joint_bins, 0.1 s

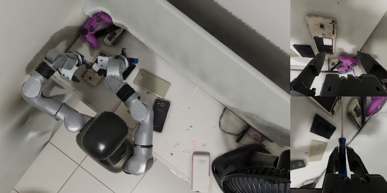R joints -120 10 75 40 2 49 71, 297 158 127, 43 14 -89, 71 55 43, 17. L joints 82 99 91 -8 51 -70 -26, 186 309 69, 26 4 -96, -11 99 1, 81. Camera 113 -88 1372, 9 7 -99, 60 -80 0

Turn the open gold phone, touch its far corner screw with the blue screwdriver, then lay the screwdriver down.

128 128 128 128 128 128 128 0 128 128 128 128 128 128 128 255
